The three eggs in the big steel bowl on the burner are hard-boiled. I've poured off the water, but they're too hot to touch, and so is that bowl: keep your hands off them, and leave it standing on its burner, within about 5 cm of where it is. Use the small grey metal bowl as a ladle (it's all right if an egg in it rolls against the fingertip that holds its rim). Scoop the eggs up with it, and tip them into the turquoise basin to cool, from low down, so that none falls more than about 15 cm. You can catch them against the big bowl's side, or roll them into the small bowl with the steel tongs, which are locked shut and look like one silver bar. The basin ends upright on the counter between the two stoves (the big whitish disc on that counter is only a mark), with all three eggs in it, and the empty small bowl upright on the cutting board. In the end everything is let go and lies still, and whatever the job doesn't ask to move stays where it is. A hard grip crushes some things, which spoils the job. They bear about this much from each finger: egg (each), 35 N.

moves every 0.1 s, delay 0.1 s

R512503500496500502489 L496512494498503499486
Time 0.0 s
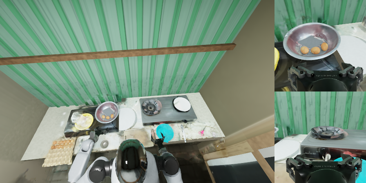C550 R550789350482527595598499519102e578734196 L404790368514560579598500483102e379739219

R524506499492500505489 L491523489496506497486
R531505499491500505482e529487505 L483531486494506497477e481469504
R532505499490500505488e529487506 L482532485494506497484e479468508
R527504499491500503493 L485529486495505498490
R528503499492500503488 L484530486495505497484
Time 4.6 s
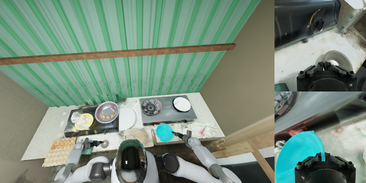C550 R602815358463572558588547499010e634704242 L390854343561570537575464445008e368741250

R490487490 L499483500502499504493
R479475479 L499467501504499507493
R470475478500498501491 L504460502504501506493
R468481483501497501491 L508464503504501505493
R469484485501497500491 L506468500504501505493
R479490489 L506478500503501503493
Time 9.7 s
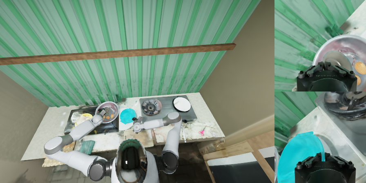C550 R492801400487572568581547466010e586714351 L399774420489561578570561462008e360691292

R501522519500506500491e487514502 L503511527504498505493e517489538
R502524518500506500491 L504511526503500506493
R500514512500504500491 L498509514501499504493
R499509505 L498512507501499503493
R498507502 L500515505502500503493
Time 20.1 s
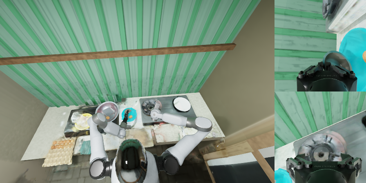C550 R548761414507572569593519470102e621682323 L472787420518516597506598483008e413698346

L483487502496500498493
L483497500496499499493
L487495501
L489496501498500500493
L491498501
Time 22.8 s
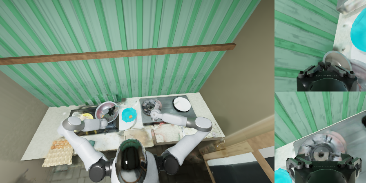C550 R548761414507572569593519470102e621682323 L429777427521540589526585455008e383668321

L473504506497499498493
L474504507497499498493
L469509506495499497493
L462509508496497497493e487509489
L473505506498498498493e490508492
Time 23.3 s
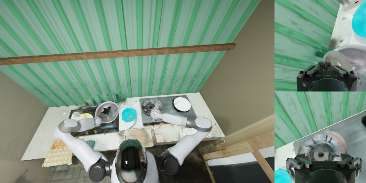C550 R548761414507572569593519470102e621682323 L414781429522547585532579448008e379669316

L481506505498499498493
L484508504497499498493
L481509503497499498493
L486507503
L487506503499499499493
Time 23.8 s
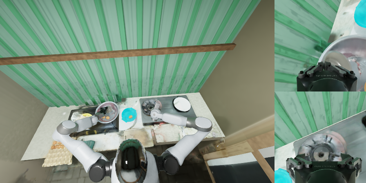C550 R548761414507572569593519470102e621682323 L405784431523550583536575445008e376672314

L490506502
L491504502499499499493
L493503502498499499493
L493503502
L493503503499500499493
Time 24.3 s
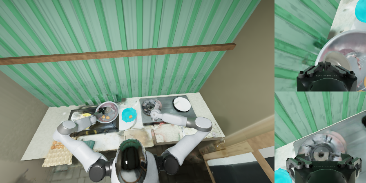C550 R548761414507572569593519470102e621682323 L401787431523552582537573443008e376674314

L495503501
L496500502
hold
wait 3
L501511501
L502522502
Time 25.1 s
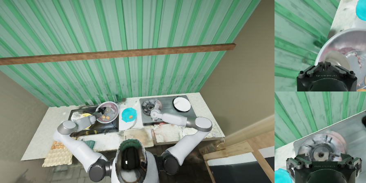C550 R548761414507572569593519470102e621682323 L400788432524552582538573443008e376675315

L503530498
L503530496
L507521488500506500493
L510512483500512500493
L501505479500515500493
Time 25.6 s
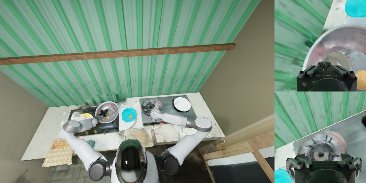C550 R548761414507572569593519470102e621682323 L404800429530552580535572440008e377683319

L496504474499517500493
L494502475499515501493e486506484
L498500477500513501493e486506483
L502498483493506498493
L502499487486501496493
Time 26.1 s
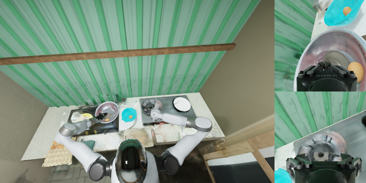C550 R548761414507572569593519470102e621682323 L404802416550554568518570431008e372684314

L503493495485501496493e498494495
L500497498483501497493e499500498
L498492505484499496493
L498491506484500496493
L497482506487500497493
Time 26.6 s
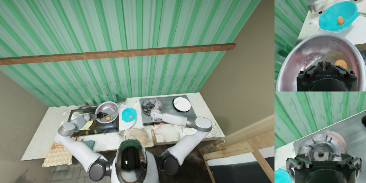C550 R548761414507572569593519470102e621682323 L406800412556568547522543412008e372682313

L495472508490500499493e499497497
L495458514497500500493e494492490
L495448521503499500493
L497468513
L500489505
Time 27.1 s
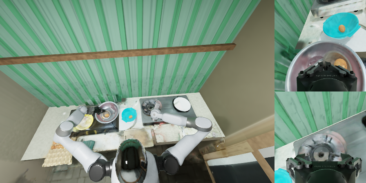C550 R548761414507572569593519470102e621682323 L404784417557571540523533408008e373678313

L499502499
hold
hold
hold
hold
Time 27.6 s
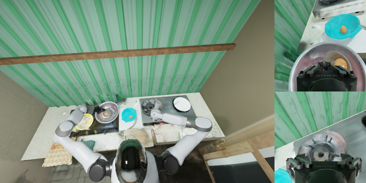C550 R548761414507572569593519470102e621682323 L404783418557571540523533409008e373677312

L513494502504498501493
L527487504509496502493
L527489499506499501493
L529495497505499501493
L530496503508497503493
L542492501509498502493
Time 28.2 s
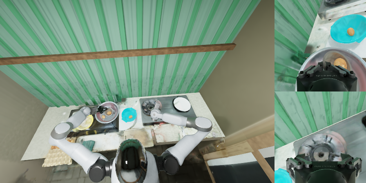C550 R548761414507572569593519470102e621682323 L413779421551568553527546415008e372673308

L528495499504499501493
L527499498504499502493
L530498504508497504493
L543498500508498504493
L529498499504499502493
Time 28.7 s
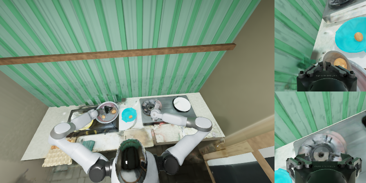C550 R548761414507572569593519470102e621682323 L428777423543563564528558424008e373670308

L529500499504500502493e503503507
L530503504507497504493e507505513
L543503501507498504493
L529502499504499502493
L527503498505499503493
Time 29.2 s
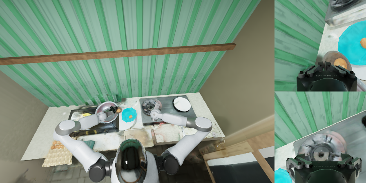C550 R548761414507572569593519470102e621682323 L443777424537558573527568432008e378670315

L530505502509497506493
L538505497508499505493
L533506494510499506493
L531505494514498508493
L536511489514499509493
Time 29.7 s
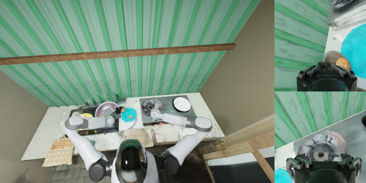C550 R548761414507572569593519470102e621682323 L455779426526547584522582447008e387675326

L534512489514498509493
L531516490514498510493
L531519490513498510493
L523523491513497510493
L519525491514497510493e550545522
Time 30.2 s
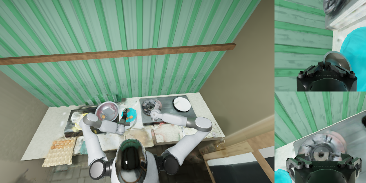C550 R548761414507572569593519470102e621682323 L470786421514527595507596472008e403693342

L509517495508498506493e536522514
L505505499502501502493
L497488503501505505493
L500480501499510509493
L498473500499512511493e509442499
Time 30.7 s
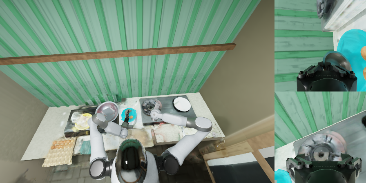C550 R548761414507572569593519470102e621682323 L474789419515520597495598480008e414698346

L497472498498514512493e514437496
L492475497498515513493
L485477497498514512493
L489488497499507507493
L496495499
